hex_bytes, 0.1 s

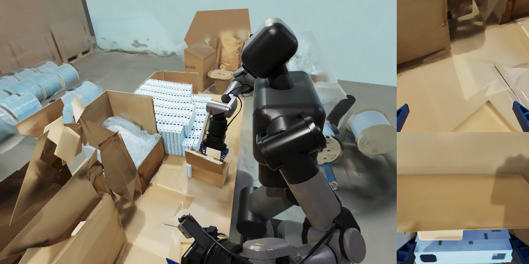R 70 810 830, -13 96 -27, 89 -1 -45, 84. L -50 670 328, -65 57 50, 60 -1 80, 101. Camera 909, 0 60 80, 100 0 0

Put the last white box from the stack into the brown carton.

80B7FE811800800800931800800800800800800000
